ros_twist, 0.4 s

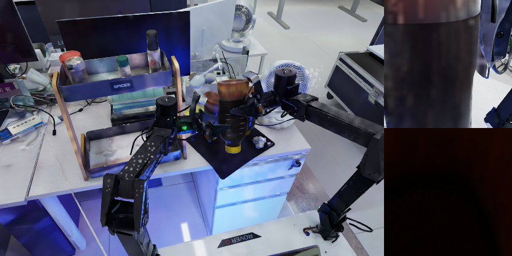R 300 -31 350, 1 100 -7, 92 -4 -40, 59. L 282 0 314, -5 -100 -5, -92 3 38, 87. Camera -286 236 867, 71 -17 -69, -24 -97 0

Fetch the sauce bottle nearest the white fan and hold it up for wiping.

right_twist: {linear: {x: 0.000, y: 0.000, z: 0.001}, angular: {x: 0.00, y: 0.00, z: 0.00}}
right_gripper: {position: 0.018}
left_twist: {linear: {x: 0.000, y: -0.033, z: -0.003}, angular: {x: 0.00, y: 0.00, z: 0.00}}
left_gripper: {position: 0.088}
